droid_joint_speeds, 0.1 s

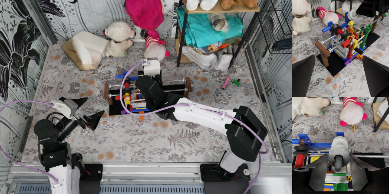R joints 55 94 67 3 47 18, 350 5 219, 96 11 -27, 12 -99 0, 40. L joints 16 16 16 2 55 -3, 212 221 234, 79 -62 2, -62 -79 -1, 89. Camera -157 -10 963, 49 3 -87, 1 -100 -3

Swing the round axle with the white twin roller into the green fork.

[0.04, 0.00, -0.14, 0.07, 0.03, 0.07, 0.59, 0.00, 0.00, 0.00, 0.00, 0.00, 0.00, 0.00]
